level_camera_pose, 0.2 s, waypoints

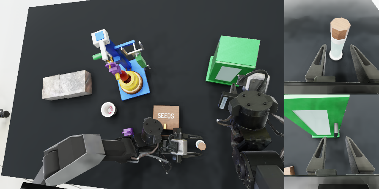R 150 560 114, 19 64 74, 97 1 -25, 35. L 32 668 -54, 94 34 -5, -5 0 -100, 44. Camera 703, -23 96 18, 97 23 0
R537640278519564574597501475035 L508667237594534495495500400044

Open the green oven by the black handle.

R538643282518564574597500476035 L502664238594533498498500400045
